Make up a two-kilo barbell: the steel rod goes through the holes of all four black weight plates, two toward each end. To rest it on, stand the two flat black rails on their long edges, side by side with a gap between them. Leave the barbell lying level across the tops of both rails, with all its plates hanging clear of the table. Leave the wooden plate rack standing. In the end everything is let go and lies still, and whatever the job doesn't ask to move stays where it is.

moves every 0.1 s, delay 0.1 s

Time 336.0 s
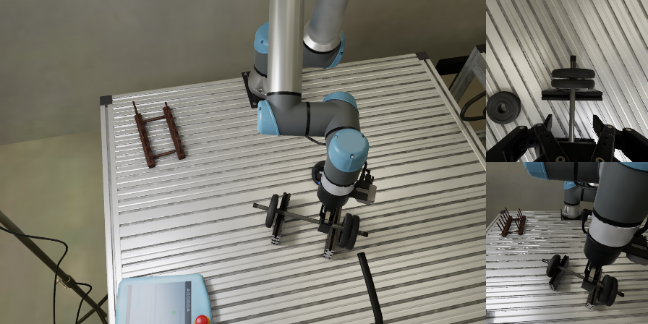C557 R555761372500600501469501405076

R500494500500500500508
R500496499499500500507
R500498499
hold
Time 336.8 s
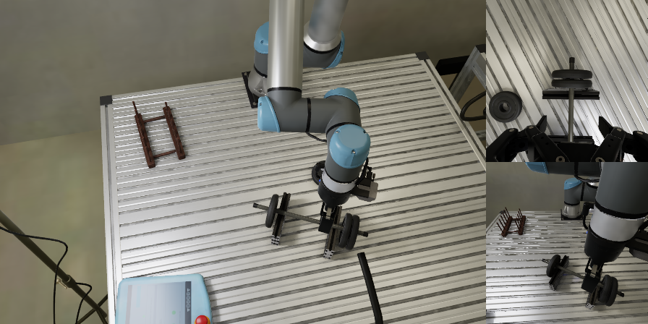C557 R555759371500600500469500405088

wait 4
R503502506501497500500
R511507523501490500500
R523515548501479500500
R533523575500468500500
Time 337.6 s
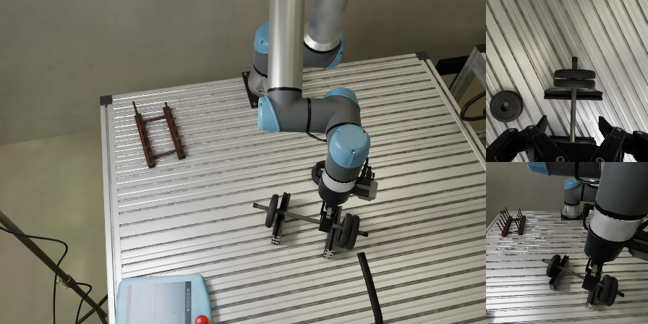C557 R556760374500600500472500404088

R540531598500458500500
R541537615500453500500
R532530592500462500500
R527530593500463500500
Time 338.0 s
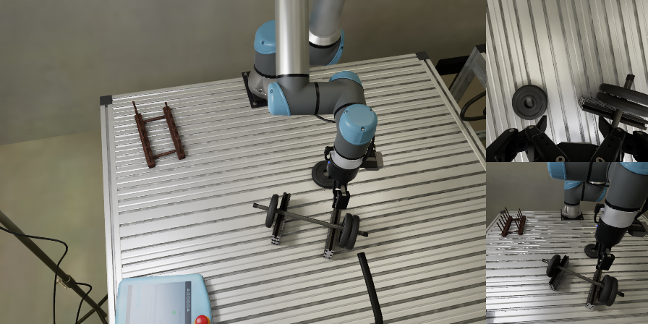C557 R565767394500600501503501400088

R521527584500467500500
R516523571499472499500
R511516550499480499500
R506510531499488499500
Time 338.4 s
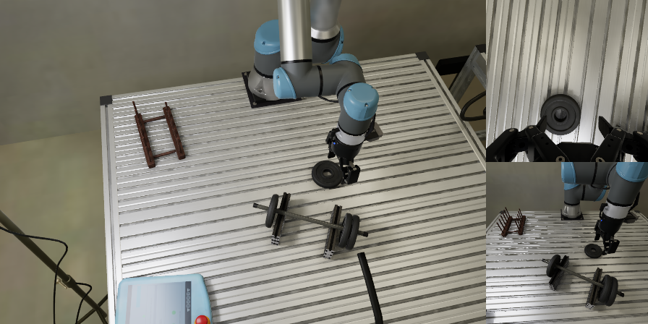C557 R571773415500600501530501405088

R504505516500493500500
R502502508500497500500
R501500503
hold
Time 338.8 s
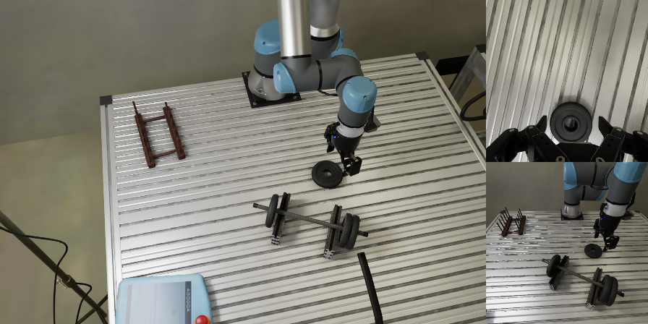C557 R573775420500600500538500407088

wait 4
R502506501
R504511501
R506515502
R507520503
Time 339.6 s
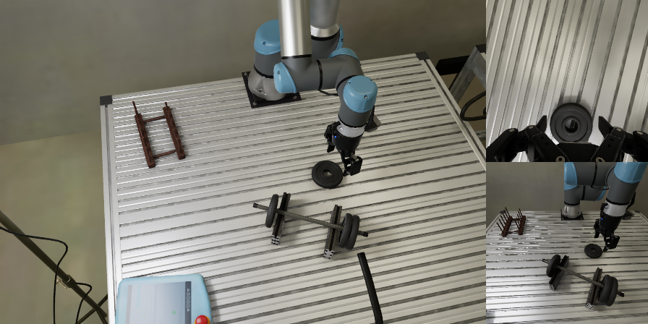C557 R573776421500600500538500408088

R507522503
R507522503
R505523502
R503524502
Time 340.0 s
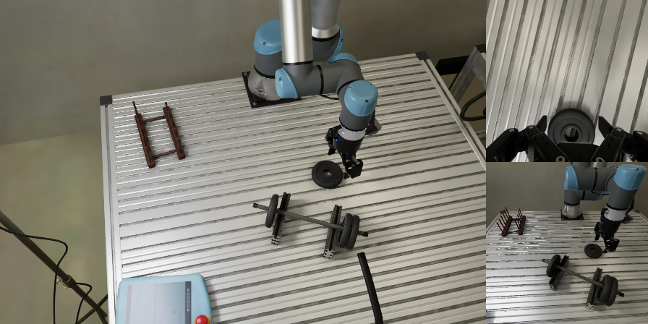C557 R575781421500600500538500408088

R502519501
R500516501
R498514500
R496510499
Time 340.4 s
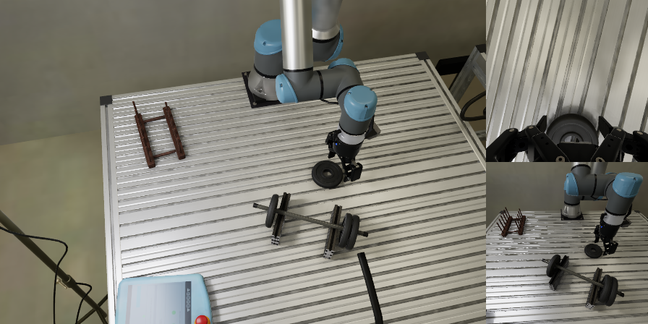C557 R575785421500600500538500408088

R495508498
R495505498
R495503498
R496502499
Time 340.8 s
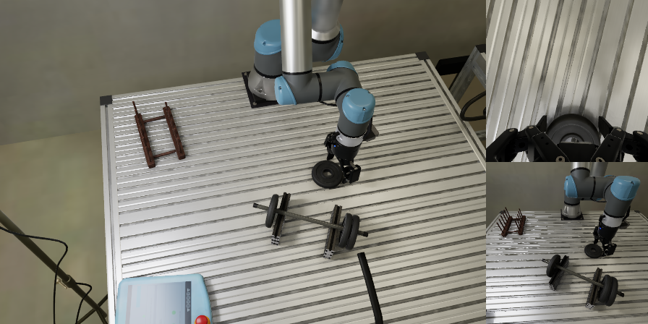C557 R574787421500600500538500408088

R496502499
R497502499
R498502499
R499501500500500500488
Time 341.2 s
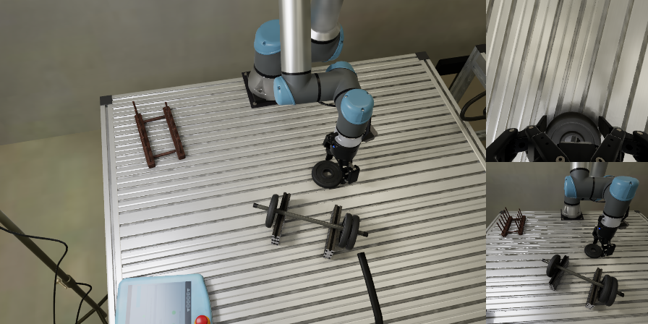C557 R574787421500600500538500408088

R499501500500500500488
R499501500500500500488
hold
R500501500500500500491
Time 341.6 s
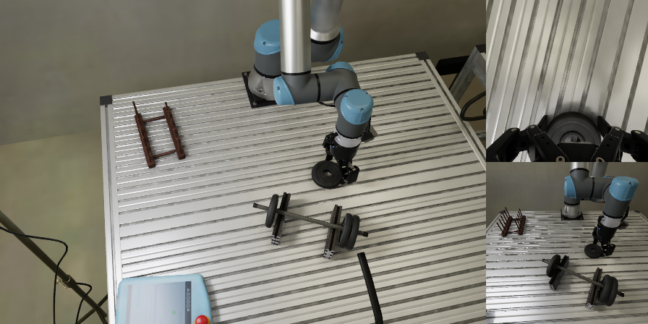C557 R573787421500600500538500408085

R500501500500500500491
R500501501500500500491
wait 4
R500496501
R500491501
R500480501
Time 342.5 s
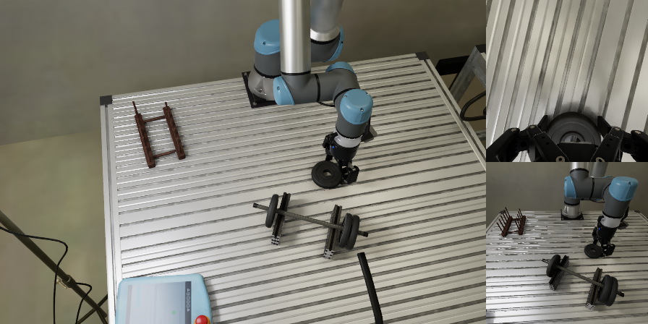C557 R573787421500600500538500408085

R500469500
R496457495500502494490
R492449493500504489490
R487443490501506483490
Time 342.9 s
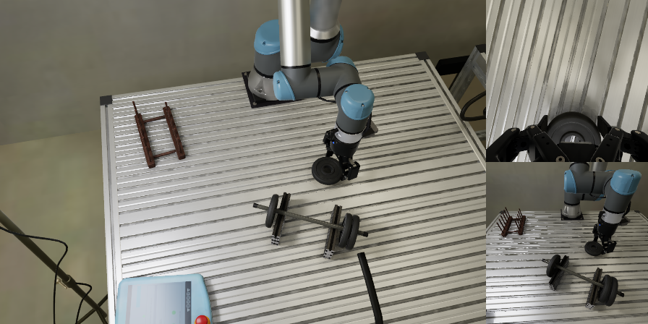C557 R573781421501600501538500407085

R484440489501507480490
R480438487501508478490
R478437486500508477490
R475437484500508476490
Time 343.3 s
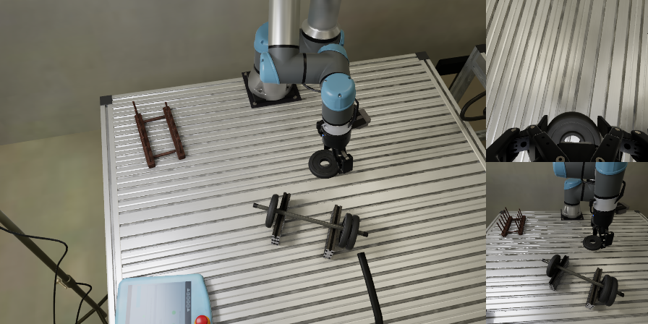C557 R569768419517599502532496405085

R473436483500508476490
R470436482500508476490
R468436481500509476490
R466436480500509476490
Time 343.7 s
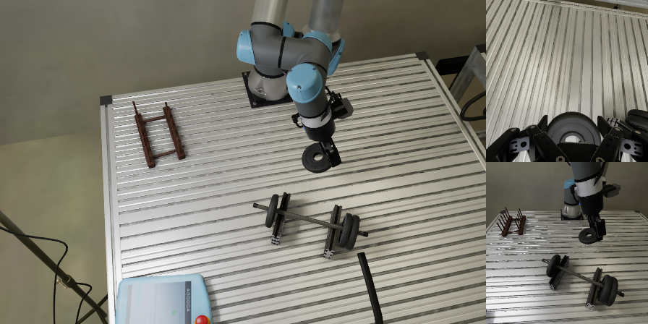C557 R563754415536593500524491403085

R464436479500509476490
R461436478500509476490
R459435477500509477490
R456436475500508477490
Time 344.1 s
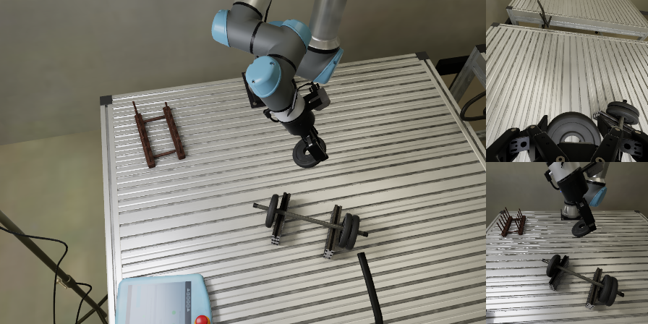C557 R554739411554584498515488402085

R454436474501508477490
R464451480500506482490
R475466486500505488490
R486480492500503493490
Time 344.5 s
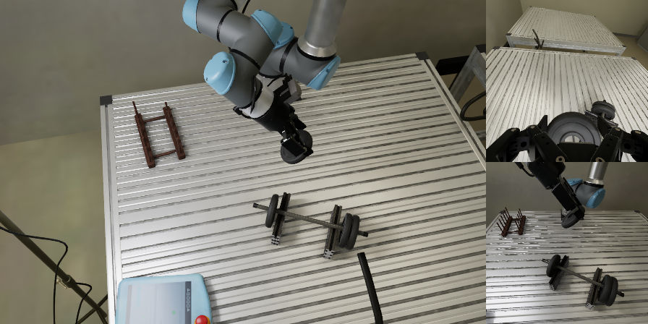C557 R544725406568573494506486401085

R493489496500502496490
R497493497
R499496498
R500497499
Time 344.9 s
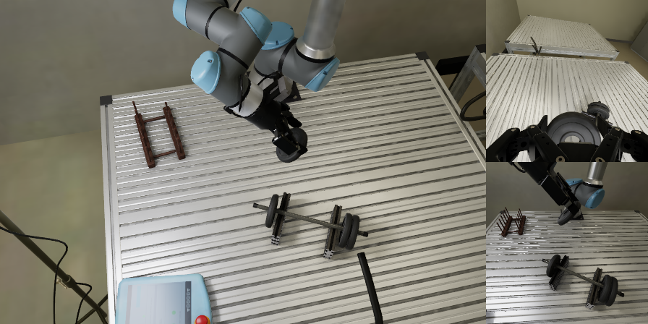C557 R541722404571570493504486401085

hold
hold
hold
hold
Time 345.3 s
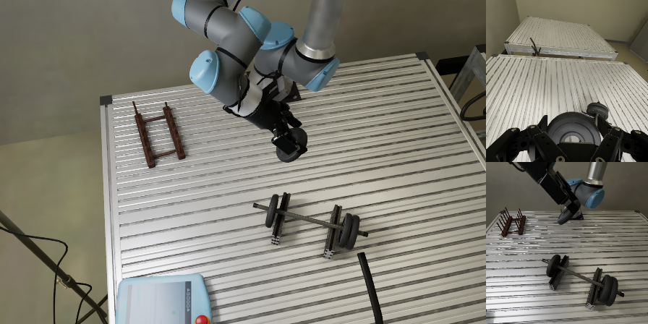C557 R541721404572569492503486401085

R498503499500500499490
R492508495501500495490
R483517488503500488490
R471527481505501480490
R460537475506503473490
R449546471506506466490
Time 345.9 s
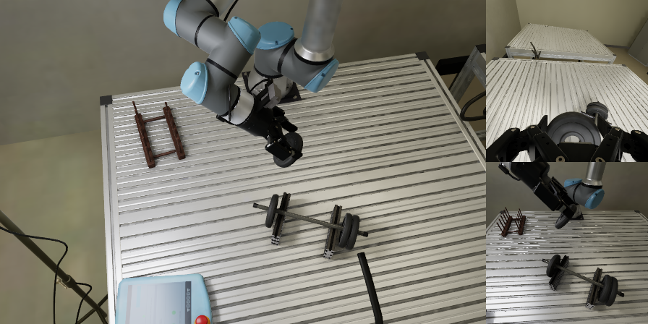C557 R538725402577563494502487401085

R439554469505510461490
R433560469504514459490
R429564471503517459490
R430566475502519461490
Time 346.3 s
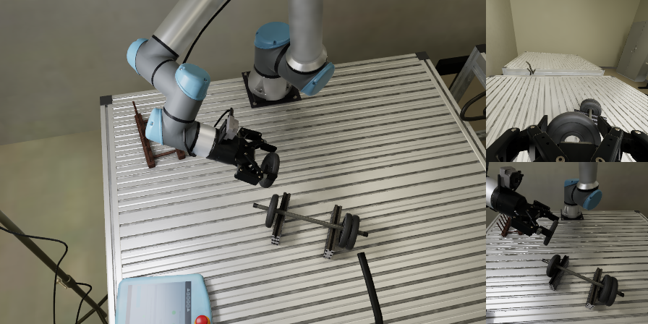C557 R524736394592538490492492401085

R435563480501519465490
R445556485500518471490
R458544490500514478490
R473530495500510486490
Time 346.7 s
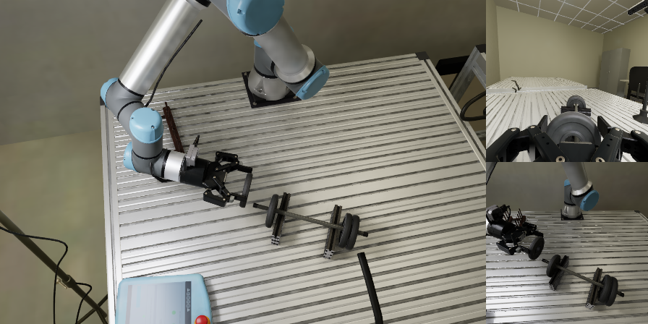C557 R508751389597509476476497403085

R484518498500506492490
R492510499500503495490
R496505500
R498502500
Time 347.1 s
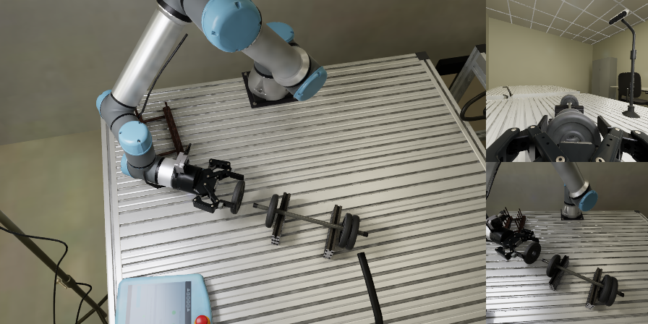C557 R503757388595501469469500405085

hold
hold
hold
hold
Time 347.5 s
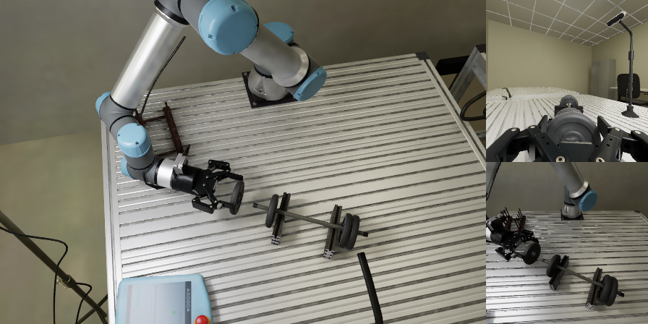C557 R503757388595499469469500405085

hold
R506502499
R511505497
R515507496
R519509494
R520510494
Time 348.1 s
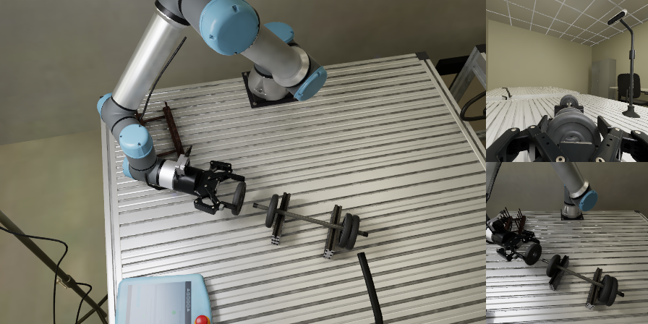C557 R504758388595499469469500405085

R521511494
R521509494
R521508494
R520505494
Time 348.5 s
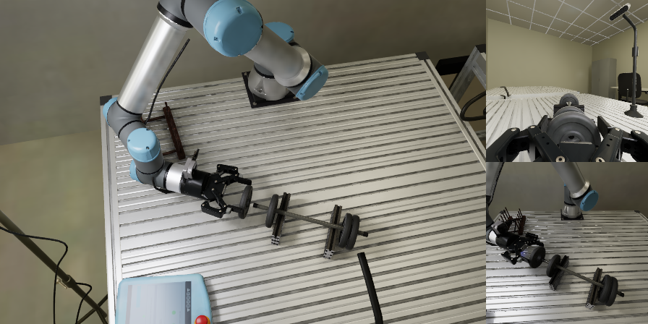C557 R509760386595500469469500405085

R518504495
R517503495
R515502496
R514501496
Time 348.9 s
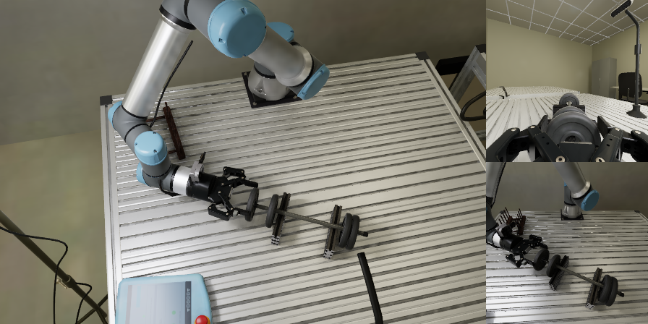C557 R513761385595499469469500405085

R513500496
R513499496
R512499497
R509499498
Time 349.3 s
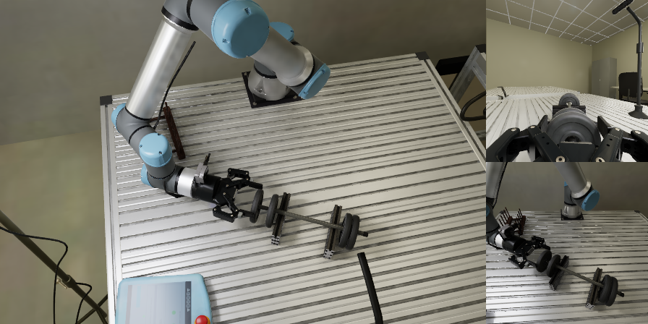C557 R516762384595499469469500405085

R508500498
R507500498
R507500498
R507500498
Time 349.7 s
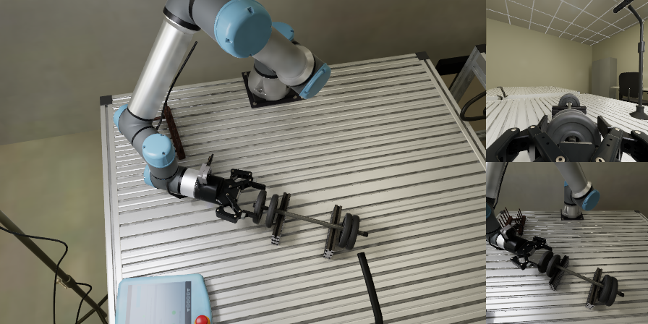C557 R518762383595499469469500405085

R507499498
R507499498
R506499499
R506500499
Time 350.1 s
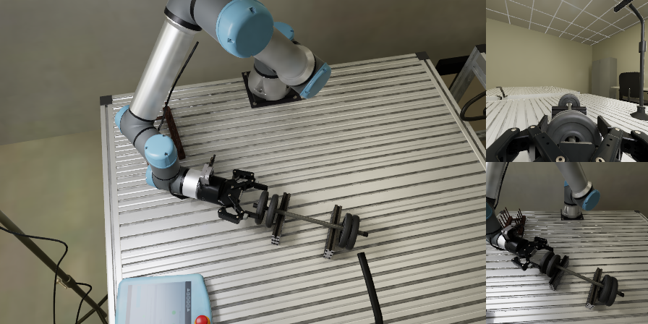C557 R519762383595499469469500405085

R505500499
R505501499
R505501499
R505501499
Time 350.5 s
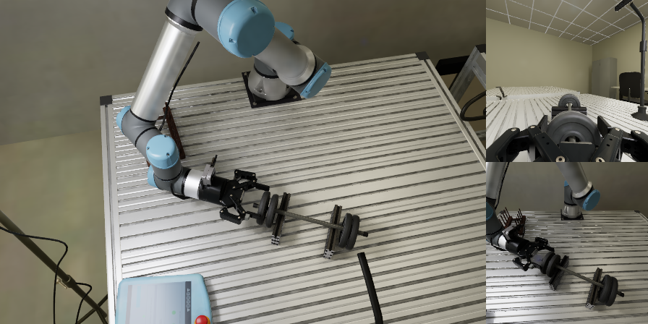C557 R520762382595499469469500405085

R504501499
R503501499
R503502499
R502502500
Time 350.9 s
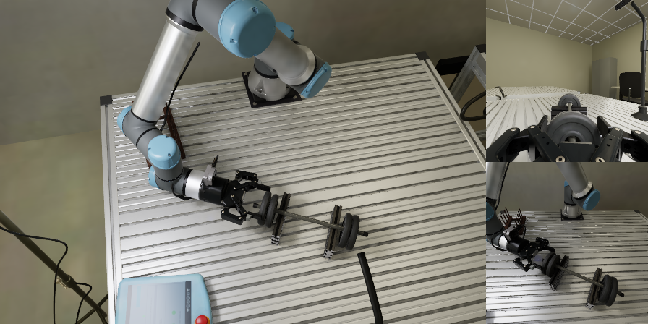C557 R521762382595499469469500405085

R502503500
R501503500
R501503500
R501503500
R501502500
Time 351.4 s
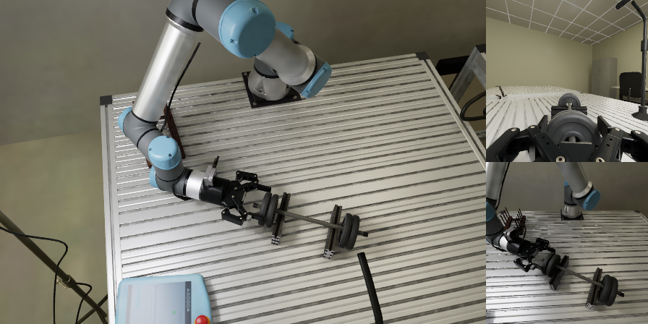C557 R521762382595500469469500405085

hold
hold
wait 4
R500500500500499500514
hold
